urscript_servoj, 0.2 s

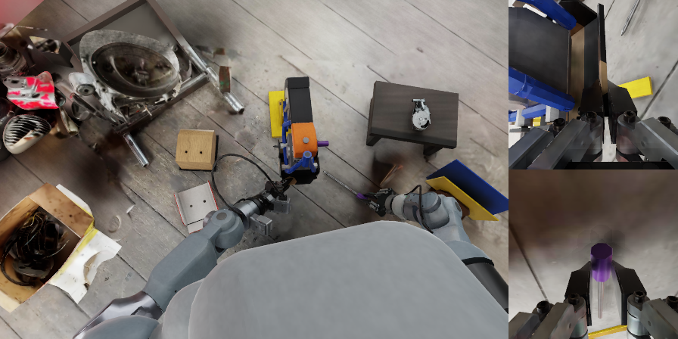R joints -94 69 50 83 157 4 53, 214 -369 25, 36 32 -88, -67 75 0, 17. L joints 63 -65 26 -87 46 -1 10, 307 -130 120, 41 -75 -52, -69 11 -71, 4. Camera 102 32 1203, 24 -5 -97, -22 -98 0
servoj([-1.6394, 1.2124, 0.8759, 1.4560, 2.7486, 0.0660, 0.9201]) # right
rq_move(212) # right
servoj([1.1004, -1.1298, 0.4602, -1.5164, 0.8022, -0.0229, 0.1724]) # left
rq_move(245) # left

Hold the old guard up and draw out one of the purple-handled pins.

servoj([-1.6206, 1.2229, 0.8830, 1.4268, 2.7385, 0.0492, 0.9192]) # right
rq_move(255) # right
rq_move(255) # left
